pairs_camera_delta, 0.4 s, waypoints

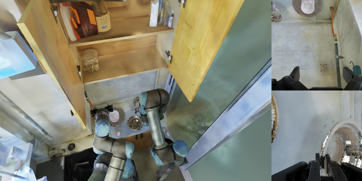R 53 205 1635, -8 4 100, -11 -99 4, 14. L -241 113 993, -25 -26 93, -95 23 -19, 88. Camera 1470, 0 -65 -76

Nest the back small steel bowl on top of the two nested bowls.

R: position x=-12 y=-3 z=-83 rotation rx=+0.2 ry=+0.0 rz=+0.0 grip=-14 | L: position x=+0 y=+0 z=+0
